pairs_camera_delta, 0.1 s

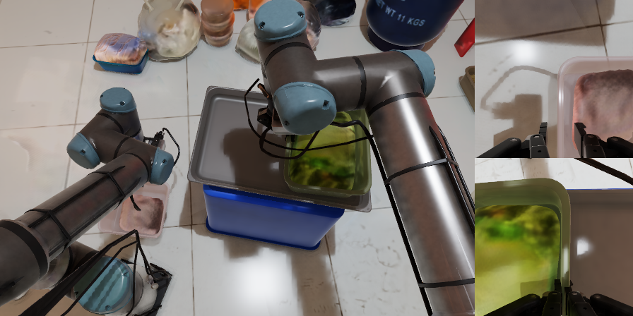R 118 -51 750, 18 47 86, -97 -3 23, 6. L -288 62 1017, -4 64 77, -12 76 -64, 35. Camera 1016, 1 -45 -89

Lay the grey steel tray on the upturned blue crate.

R: position x=-1 y=+7 z=+11 rotation rx=+0.1 ry=-0.1 rz=+0.1 grip=+14 | L: position x=-1 y=+14 z=+17 rotation rx=-0.1 ry=+0.0 rz=+0.1 grip=-1
